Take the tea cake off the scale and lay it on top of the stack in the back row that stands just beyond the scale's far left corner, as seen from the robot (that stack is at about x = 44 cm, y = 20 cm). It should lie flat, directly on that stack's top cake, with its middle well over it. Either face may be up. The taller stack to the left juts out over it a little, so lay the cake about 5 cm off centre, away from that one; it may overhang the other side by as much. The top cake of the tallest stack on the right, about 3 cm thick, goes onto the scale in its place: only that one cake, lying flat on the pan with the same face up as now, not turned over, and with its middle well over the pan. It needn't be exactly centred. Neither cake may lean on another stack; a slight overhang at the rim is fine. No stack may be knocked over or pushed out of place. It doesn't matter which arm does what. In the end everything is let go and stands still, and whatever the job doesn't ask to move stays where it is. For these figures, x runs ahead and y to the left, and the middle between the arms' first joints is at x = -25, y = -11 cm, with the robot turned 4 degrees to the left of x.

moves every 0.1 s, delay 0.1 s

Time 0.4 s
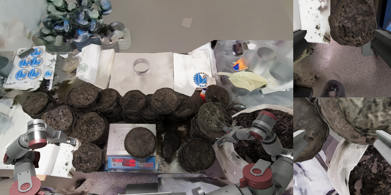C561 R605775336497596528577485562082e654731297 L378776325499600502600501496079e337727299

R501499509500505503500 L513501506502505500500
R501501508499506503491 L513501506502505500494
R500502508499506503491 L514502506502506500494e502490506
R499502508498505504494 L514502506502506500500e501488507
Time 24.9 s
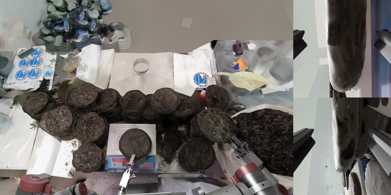C561 R623788336446510583506599492067e616763236 L473820318532514594496599487082e406766262

hold
hold
R499499500 L497500502500500500484
R498499501 L494499504500500500484
R498498501500500500460 L495497503500500500460
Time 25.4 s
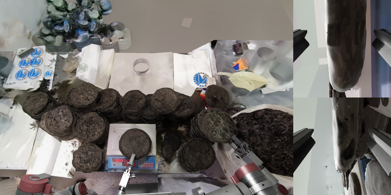C561 R623788336446510583506599492067e615763236 L472820318532515594496599486068e406766263

R499496501500500500460 L498495501501500500460
R499495500500500500460 L500492501501500500460
R500493500500500501464 L500490501501500499460
R500492500501500501472 L500488501502500499460
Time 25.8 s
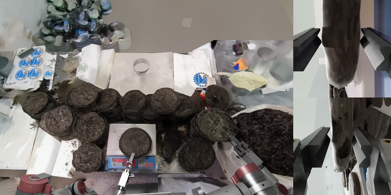C561 R623787336446511583506599491029e615763236 L472819318532515594496599486052e405766265

R500492500502500501472 L500488500503500499460
R500490499502500501473 L500485501504500499490
R500489499503500501490 L500483500504500499490
R500488500 L500481501503500499490
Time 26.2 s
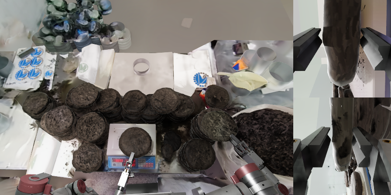C561 R622783336446508584505600494028e615763236 L471813318532510594497599490050e404766266

R500488500501500501490 L500481501503500499490
R500492500 L500488501
R500497500 L500495501e495501500
Le495501499
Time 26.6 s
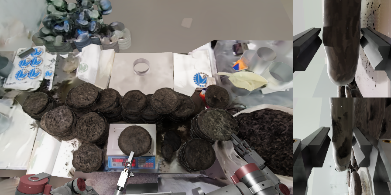C561 R622780336445506584504600495028e614763236 L472809318532508594498600492050e404765268

hold
hold
hold
hold
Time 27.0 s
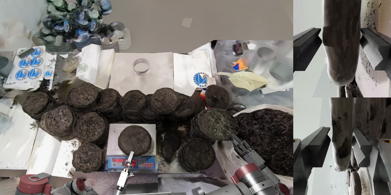C561 R622780336445506584504600495028e614763236 L471809319532508594498600493050e403766267

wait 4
R494500500 L499500504
R488500500 L497499507
R485500499 L497498509500499500490
R485500499 L496499510500498500490
R485501500 L497499510
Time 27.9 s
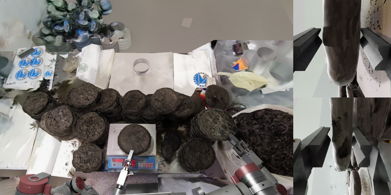C561 R618779336446506584504600495028e610764234 L470808321531507595498600493050e402765269

R485501500 L497499509500499500490
R485500500 L497498509500498500490
R486500499 L497498509
R486501499 L497499509
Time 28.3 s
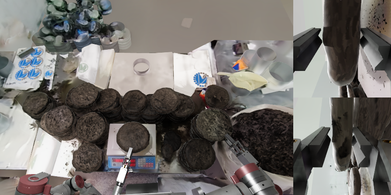C561 R612779336446506584504600495028e605764233 L469807325529507595498600493050e401765271

R485501500 L497499509500499500490
R485500500 L496498510
R485500500 L496498510500498500490
R485501499 L497499509
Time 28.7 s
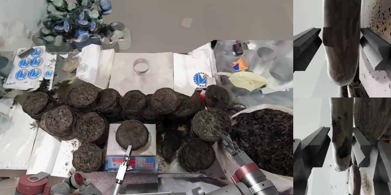C561 R606780335446506584504600495028e600763231 L467807328527508596499600493050e400764273

R486500499e494497492 L497499509500499500490
R485500500500499500490e494496491 L497499510500498500490
R486501499 L497499509
R486501499 L498498508
